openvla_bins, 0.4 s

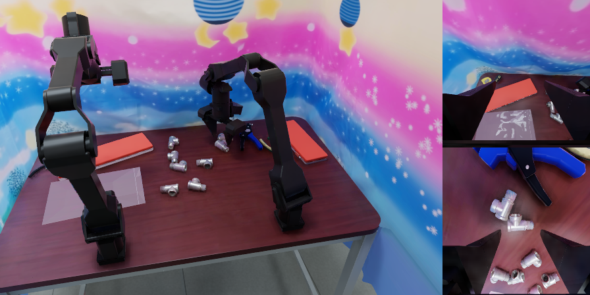R 0 -34 1132, 2 83 56, 67 41 -62, 69. L -347 -181 907, -17 6 98, 98 -12 18, 86. Camera 676, 0 -82 -58

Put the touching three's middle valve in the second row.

127 129 128 128 128 128 205 128 128 128 128 128 128 255
